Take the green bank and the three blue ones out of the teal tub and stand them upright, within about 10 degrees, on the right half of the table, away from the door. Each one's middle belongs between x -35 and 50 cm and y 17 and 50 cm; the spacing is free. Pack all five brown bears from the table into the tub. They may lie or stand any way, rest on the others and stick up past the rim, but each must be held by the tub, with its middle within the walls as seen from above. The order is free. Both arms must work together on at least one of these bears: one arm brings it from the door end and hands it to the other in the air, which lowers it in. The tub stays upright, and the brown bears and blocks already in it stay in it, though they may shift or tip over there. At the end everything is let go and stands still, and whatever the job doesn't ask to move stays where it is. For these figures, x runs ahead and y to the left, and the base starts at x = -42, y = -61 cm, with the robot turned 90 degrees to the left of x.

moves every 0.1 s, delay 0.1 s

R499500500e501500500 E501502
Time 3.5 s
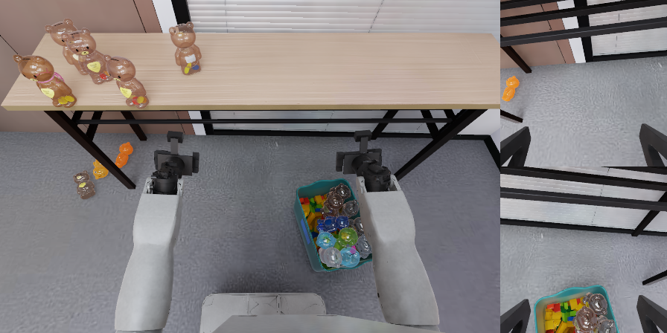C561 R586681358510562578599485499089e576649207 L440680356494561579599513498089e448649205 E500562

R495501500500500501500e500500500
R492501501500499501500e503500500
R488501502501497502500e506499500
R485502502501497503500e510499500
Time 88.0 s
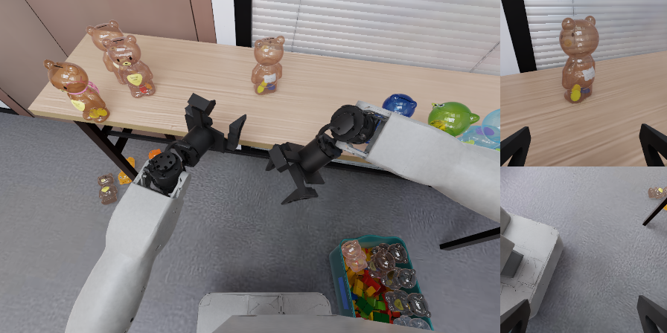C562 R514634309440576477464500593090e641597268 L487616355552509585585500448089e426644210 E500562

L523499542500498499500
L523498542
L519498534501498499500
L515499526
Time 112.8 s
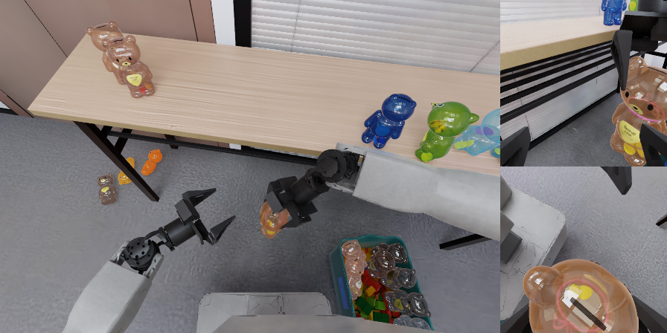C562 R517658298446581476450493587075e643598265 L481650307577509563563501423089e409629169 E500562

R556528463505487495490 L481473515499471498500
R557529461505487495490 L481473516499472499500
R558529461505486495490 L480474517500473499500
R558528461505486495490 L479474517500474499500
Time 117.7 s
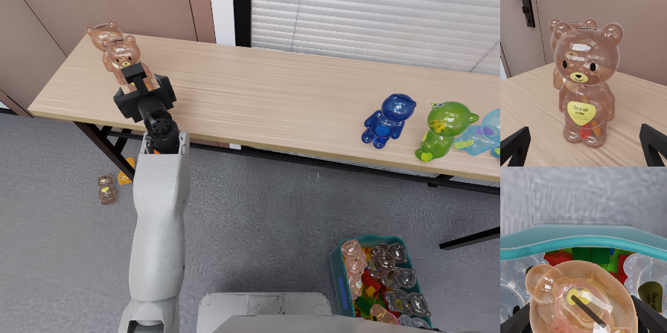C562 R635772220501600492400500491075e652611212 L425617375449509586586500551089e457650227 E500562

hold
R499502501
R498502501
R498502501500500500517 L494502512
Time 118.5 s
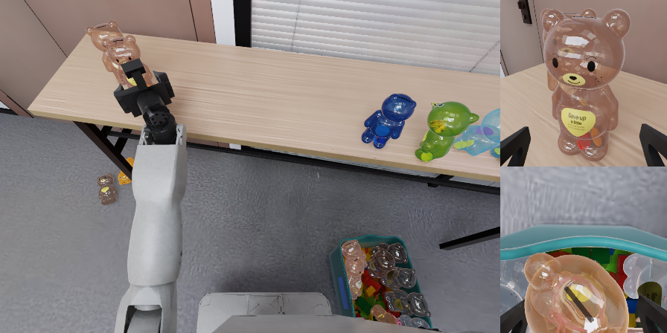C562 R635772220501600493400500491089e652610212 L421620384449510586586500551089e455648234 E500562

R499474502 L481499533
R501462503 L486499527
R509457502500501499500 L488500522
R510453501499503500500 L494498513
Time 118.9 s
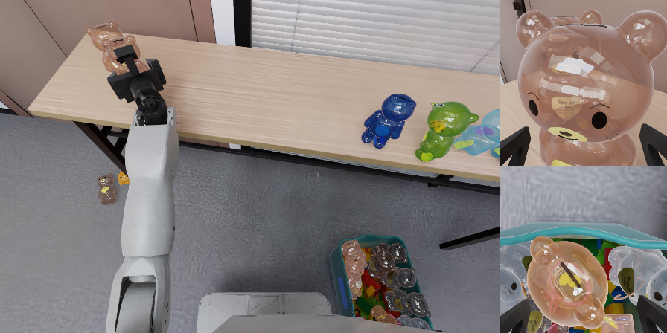C562 R632762220500600493400499490089e658602211 L414621396449509586586501551089e452645244 E500562

R508452499498504500500 L497498505
R503451500498504501500 L500499501500501500491
R501450502498505501500 L500500501500501500491
R496447507497506501500 L499500500500500500482
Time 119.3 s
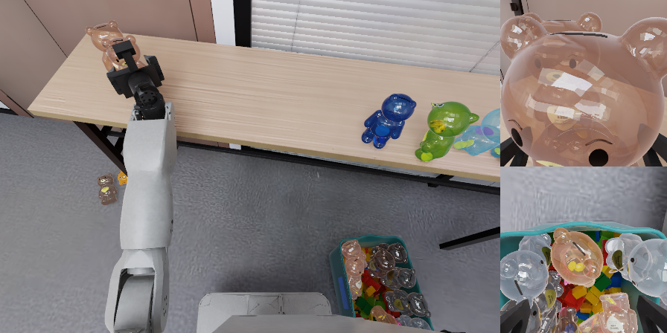C562 R633743219498599490400498496089e666585210 L412620398449509586586500551083e451644247 E500562

R493445513497507501500 L500501500500500500482
R482444525497509503500 L504489495500500500482
R473443532496511503500 L507478489500500500482
R463449540496512503500 L515480476501502500482
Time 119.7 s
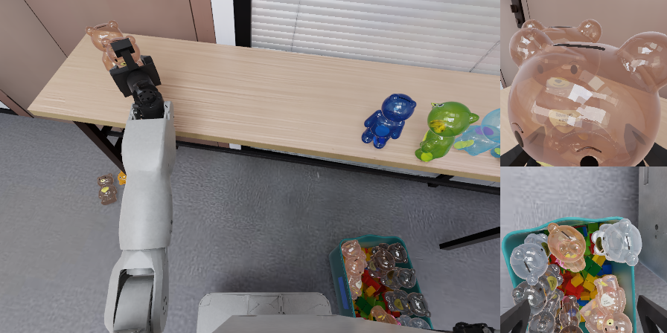C562 R627721223494599484401495509089e671570210 L413618397450509586586501550064e451645246 E500562

R457456545496512504500 L522488465501502499482
R453462546496511505500 L526502456499503499491
R450463546496511505500 L529507453499503500491
R451464546496512504500 L530506451500503500491
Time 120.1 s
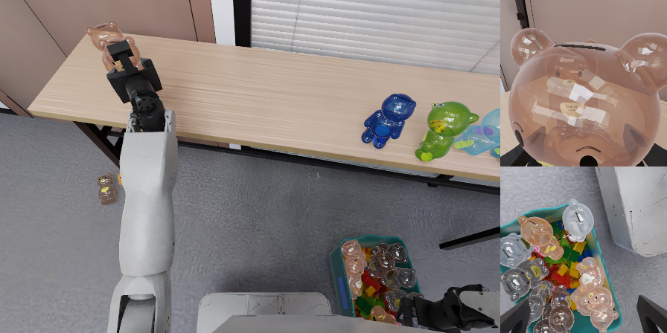C562 R611703239487597478404493528089e673565213 L420612383452508587587500549063e453648235 E500562

R449464546496512505500 L529504451500503500490
R449464547496511505500 L528503451499503500490
R450463547496511505500 L528503451499503500490
R449463547496512505500 L527503452500503500490
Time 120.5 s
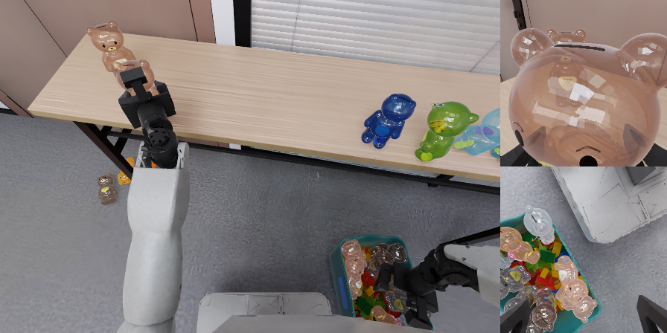C562 R592688256478594473411492545089e671570219 L432612365456509589590500544063e456651216 E500562

R448463547496512505500 L527504454500503500490
R449464547496512504500 L526506457500505500490
R448463547496512505500 L526507459500506499490
R448463546496511505500 L526510461500509500490
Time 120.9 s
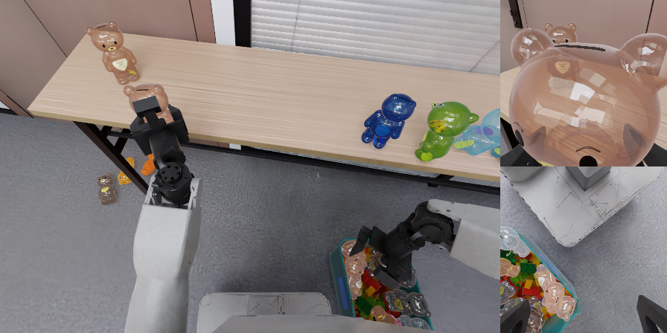C562 R573674273468590471422492562089e667579228 L443613347461509592592499539062e457650197 E500562

R449463546496511505500 L528512464500511500490
R449463546496512504500 L529517466499514501490
R450463545496512504500 L531520467499517501490
R451464543496511505500 L533524469499520501490
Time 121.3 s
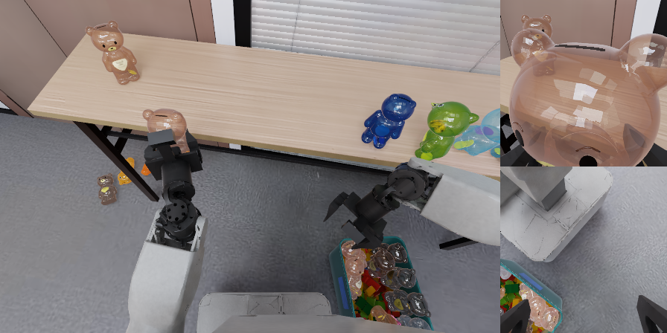C562 R553659290458586471435494576089e660590240 L456617334478509597597499522062e451646179 E500562

R451465541496511505500 L534527471500522501490
R450467536496511504500 L534529475500525501490
R448467531496511504500 L532530478499525501490
R446470521495511505500 L530532482499525501490
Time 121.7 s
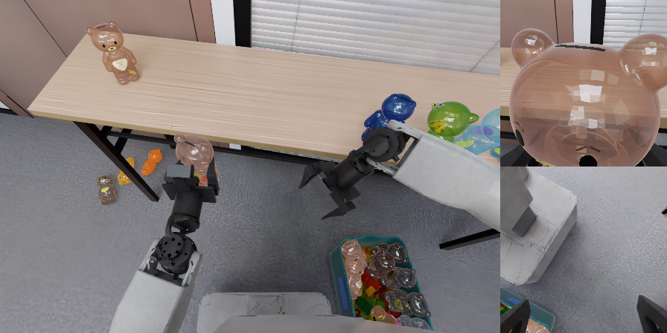C562 R534646306449582474450496586089e649599254 L471626323511508599599499489062e435639166 E500562

R447473515495511505500 L530532485500526501490
R458482507496509504500 L533534485500529501490
R469489502498506503500 L534536485500530501490
R484495499e493502508 L534536486501531501490
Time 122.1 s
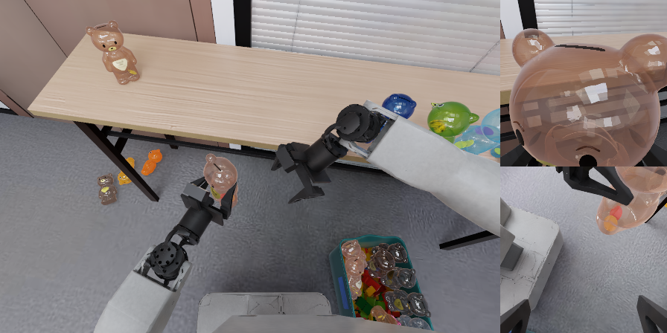C562 R516636311441577477463499593089e638606263 L485640316550509586587498450062e419633168 E500562

R495499499e500498505 L534535487501531501490
L530531490501528501490
R502498502 L525526493501525501490
R501499502 L518519497501518500490
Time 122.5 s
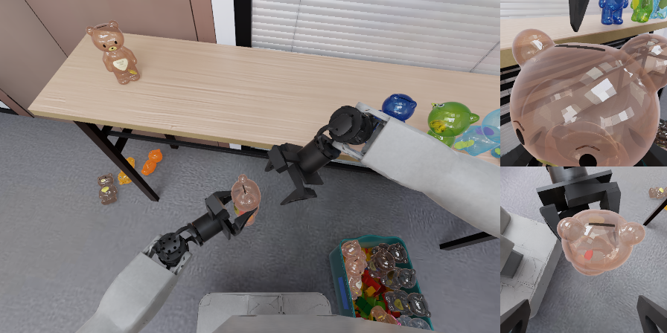C562 R513636310440576477464500593089e637607264 L500655309582510557557498418062e408633181 E500562

R501499502 L514512499502513500490e502508522
L507504501502506500490
L503500502
L502499500
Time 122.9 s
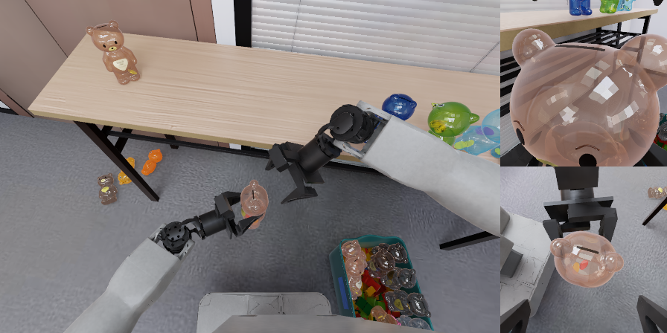C562 R513636310440576477464500593089e637606264 L504659308590510543543500410062e407634189 E500562

L502500499
hold
hold
hold
hold
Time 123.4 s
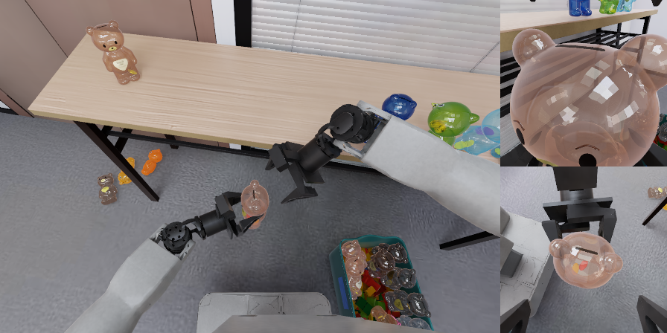C562 R513636311440576477464500593089e636607265 L504659308590509543543500410062e407635189 E500562

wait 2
R490512498
R479522497
R473530492
R469532488
R475528489
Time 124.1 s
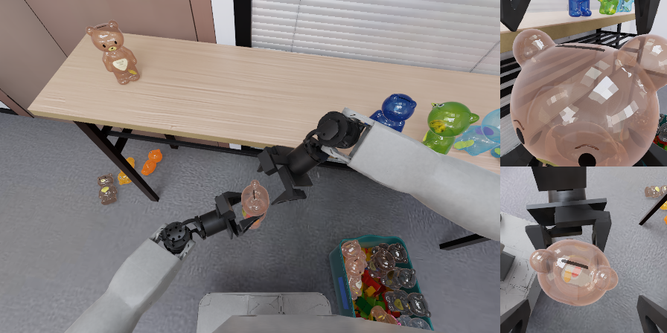C562 R507642311439577479465498594089e632610266 L504659308590509543543500410061e407635189 E500562

R481527489
R489516492
R496508496
R498504497499500500491
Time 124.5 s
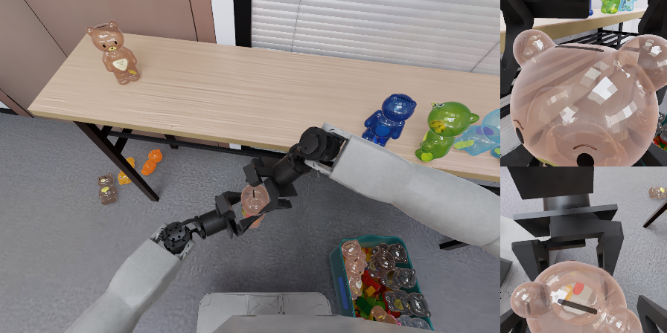C562 R501649308440577478465499594090e628614266 L504659308589509544544500410061e407635189 E500562

R499504497499500500491
R499504497499500500482
R498504498500500500482
R499503499500500500482
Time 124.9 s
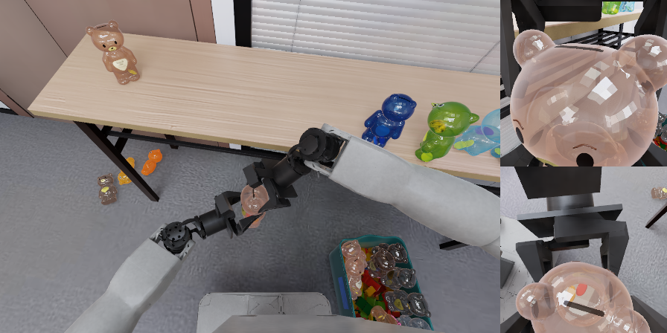C562 R501649308440577477464500593076e628614266 L504659308589509544544500410061e407635189 E500562

R499503500500500500482
R499502500500500500491
R499502500500500500491
R499502500500500500491
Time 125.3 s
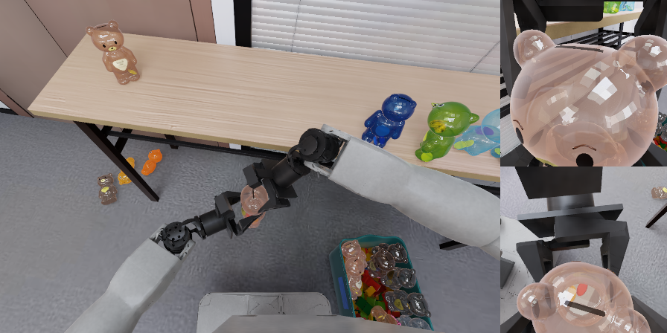C562 R501650308440577477464500593074e627615266 L504659308589509544545500410061e407635189 E500562

hold
L501500499500501499530
L501500499500501499530
L500500501500499500521
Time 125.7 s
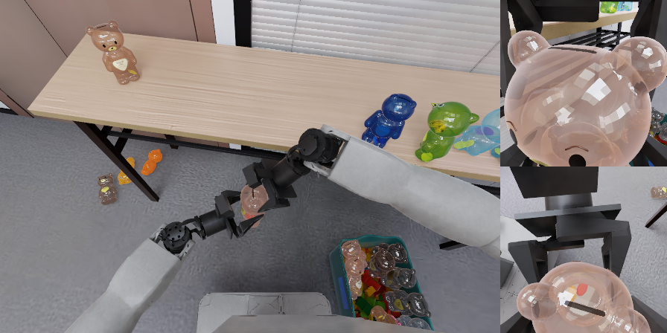C562 R501650308440577478465499594074e627615266 L504659307590509543543500410078e407635189 E500562

R501500498 L498501503500498501505
R501500498 L498502502
R501501498 L498503502
L498503502
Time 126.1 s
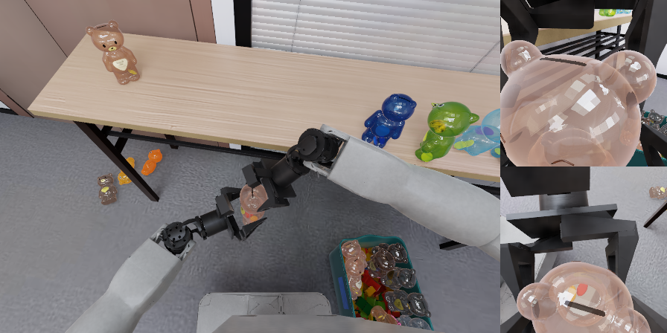C562 R501650308440577478465499594074e627615266 L505658308590508543543500410089e406634188 E500562

L485502495
L473500488
R512507494502496499490 L459499483499498500500
R525513487503493498490 L454498482499497501500
R542521480504490496490 L455492492499490501500
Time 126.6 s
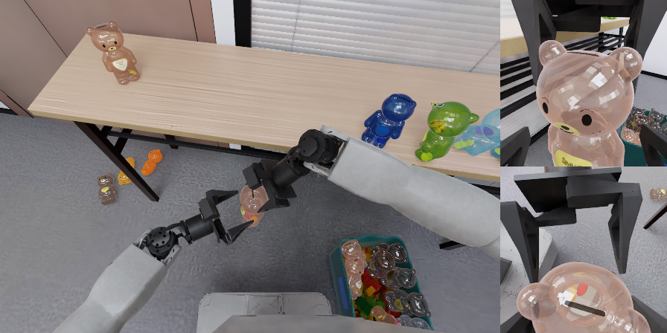C562 R502651307440577477462498592074e629614264 L494656304589507546546500411089e401629183 E500562

R553526477505488496490e539475481 L458486502499484501500
R557528474505487495490e541472479 L457477513498477500500
R559527476506487495490 L454472519498472500500
R558524479508486496490 L450468524499469499500
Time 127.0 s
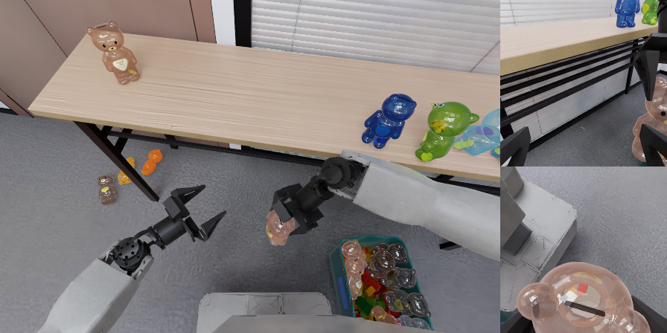C562 R522663294450581471445496583074e642606256 L474647309573509568568501427089e397622172 E500562

R559525476507486496490 L451467524499468499500e532511473
R561528472506486495490 L450466526499467499500e539518481
R562531468506485495490 L448463528500466499500
R563531468506485495490 L452467529501470499500
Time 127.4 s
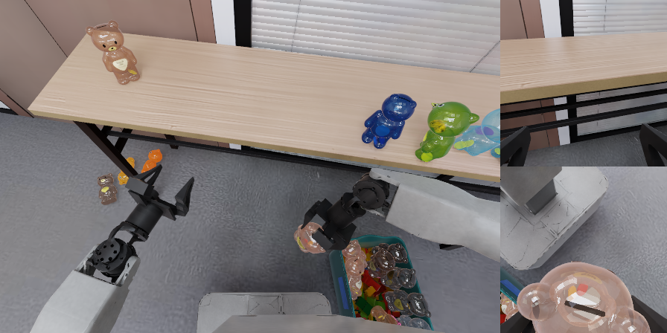C562 R545673286461587471428490568074e654596246 L451634320533510594594499467089e408625164 E500562

R564530469506485495490 L456467532501473499500
R564530468506485495490 L463473533501478500500
R563530467506485495490 L469478533502483500500
R562529467506485495490 L474483533502487500500
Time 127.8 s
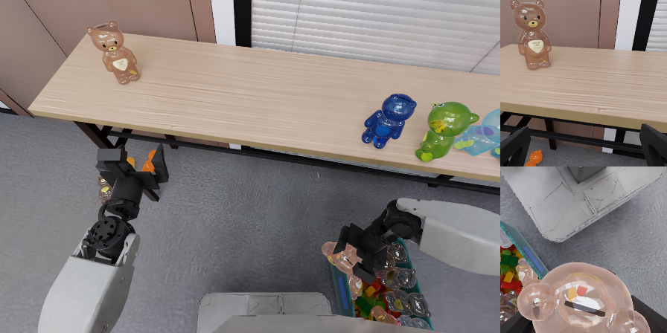C562 R569685274473592473413489548074e664585234 L434622332497510599600499503089e420636172 E500562

R563530467506485495490 L474488534501487500500
R564530468506485495490 L477491536500490500500e516519544
R565530467505485494490 L479492538500492500500
R564532467505485494490 L482495539501493500500
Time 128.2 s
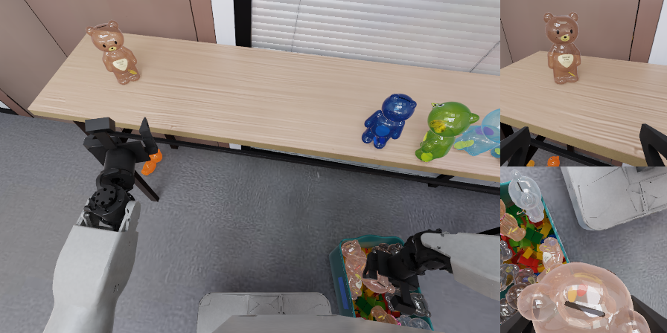C562 R593697263485596478404490525074e669576224 L424618345481509598598500519089e425643188 E500562

R561534467505486495490 L482497540501494500500
R557541469505487496490 L484499542500495500500
R554547470504487496490 L483499544500495500500
R546555475504489495490 L484498545501496500500
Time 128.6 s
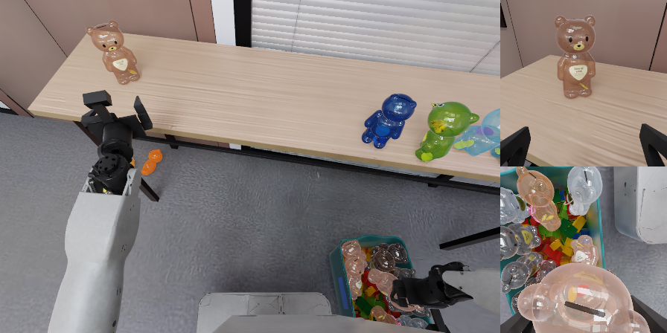C562 R617712251494599485400495503074e671572218 L416618361474509596596499527089e427646205 E500562

R535561481504491497490 L483499545501496500500
R518563487502494499490 L483499544500496500500
R511562490501496499490 L484498544500496500500
R503558495501497500490 L487497536501496501500
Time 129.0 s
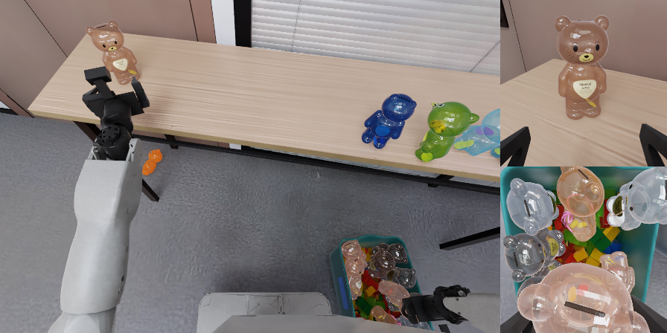C562 R633735243501599488400500491074e667582219 L410619378469510594595499531089e428645222 E500562

R500555498e478546500 L489498529501497501500
R498551500e476545498 L494500515
R498553495e474545499 L498499505e505501506
R496545490 Le505502501
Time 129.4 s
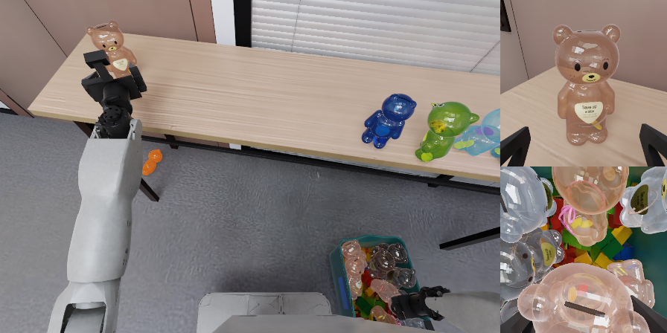C562 R635755246502600491400501490074e659598220 L406617388465508593594500535089e428644233 E500562

R493533492 L502503500
R493517500 L499502500
R499506504 L498502500
R504500503 L499501500
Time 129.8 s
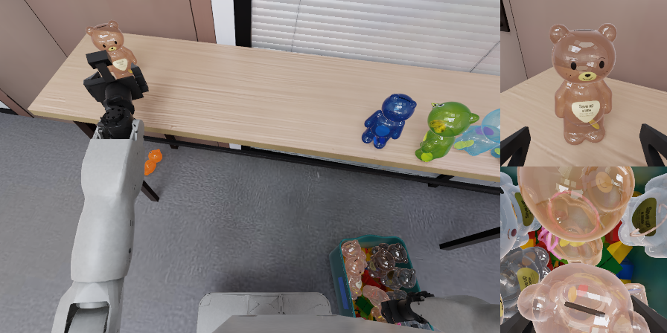C562 R631766242500599488401499489074e652609221 L407617388466508594594500534089e430644233 E500562

R505500503
R503500502
R500501502
R499501502
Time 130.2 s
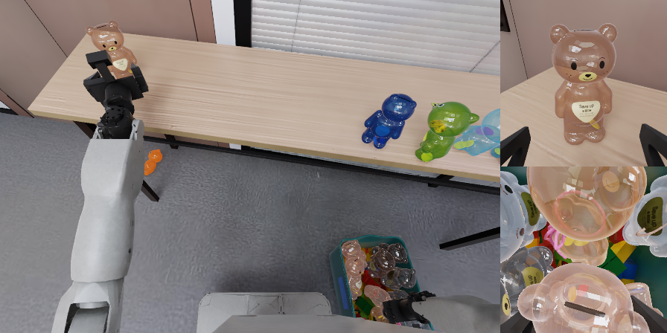C562 R633766242501599489401500490074e653609221 L407617388466508594594500534089e430644233 E500562

R499501502
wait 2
R499504500
R499507500
R500507500
R496508500
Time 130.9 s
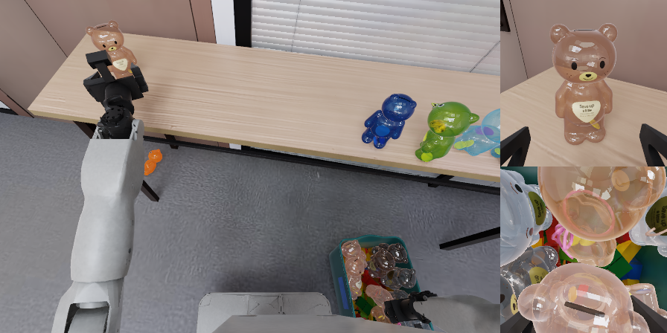C562 R635767242502599489401501490074e652609221 L407617388466508594594500535089e430644233 E500562

R496508500
R495507499
R498507499
R499508499
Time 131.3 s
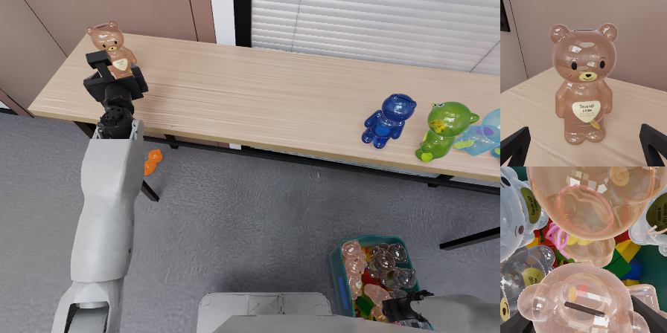C562 R634769243501599489401500490074e651611221 L407617388466508594594500535089e430644233 E500562

R499507499
R497508499
R500500500
R500500500
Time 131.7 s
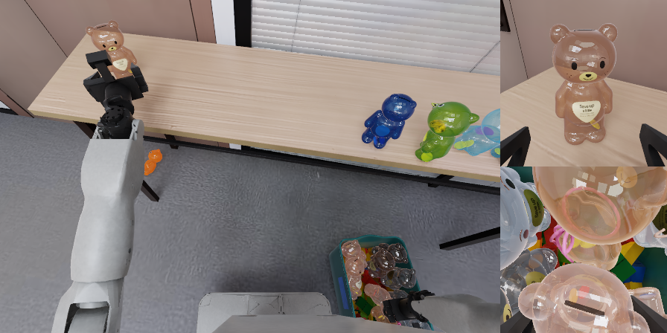C562 R635770242501599488401500490074e650612221 L407617388466508594594500535089e430644233 E500562

hold
hold
hold
R499501500500500500518 L495502512
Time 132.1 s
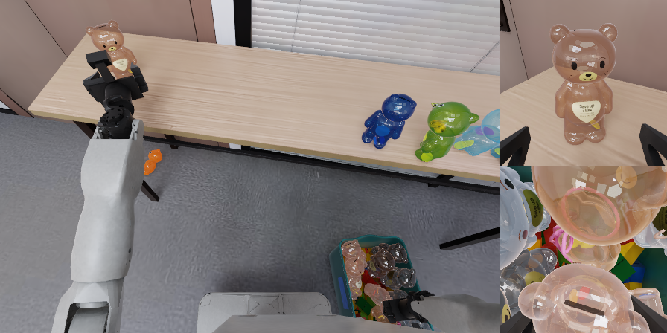C562 R635770242501599489401500490074e650612221 L407617388466508594594500535089e430644234 E500562

R499501500500500500518 L491504524
R500501500500500500513 L487503537
L485497542
R500488501 L487497540
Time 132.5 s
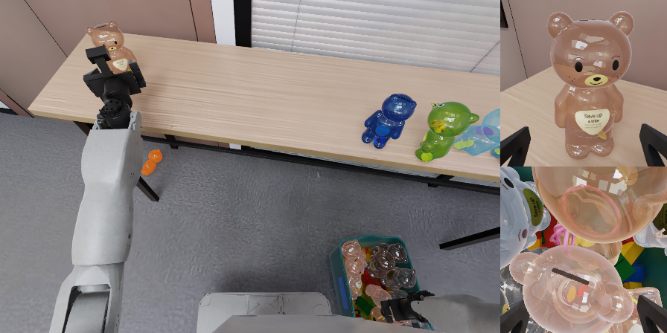C562 R635770243501599489401500490089e651611221 L402621397465510593594500535089e429642241 E500562

R499475503 L487498536
R502463503499501500500 L490499529
R508457502 L492500524
R509453501499503500500 L496499513
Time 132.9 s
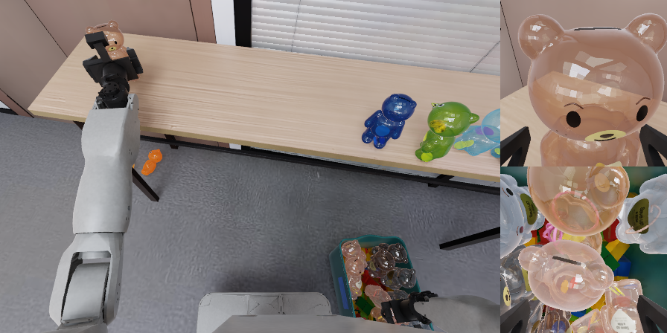C562 R632761241500599488401499489090e656604220 L397621410465510593594500535089e428637253 E500562

R507451503499504501500 L500498505
R503449504498505500500 L501500501500500500491
R501448503498505500500 L501501500500500500491
R492444509498507502500 L501501500500500500482
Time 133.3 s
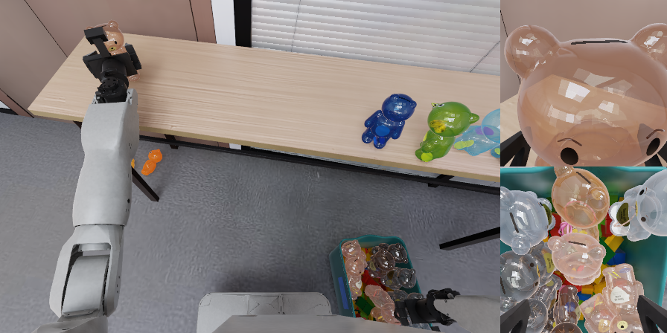C562 R633741241499599485400498496090e665588218 L396620413465509593594500535083e428636256 E500562

R487441512497509502500 L501501500500500500482
R476441522496511503500 L502490494500500500482
R467443528495512503500 L505480488500500499482
R459450534496512504500 L509482474500501500482
